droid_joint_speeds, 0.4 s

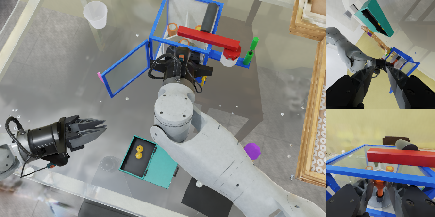R joints -54 -71 21 -93 57 10 -57, 546 35 122, 93 15 -34, 16 -99 0, 26. L joints 66 -10 0 -102 82 37 47, 285 168 109, 58 -82 -3, 63 47 -62, 29. Camera 123 -42 834, 32 10 -94, 30 -95 0

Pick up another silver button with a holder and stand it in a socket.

[-0.01, -0.01, -0.01, 0.06, -0.02, -0.04, 0.03, 1.00, 0.00, 0.00, 0.00, 0.00, 0.00, 0.00, 0.00, 0.62]
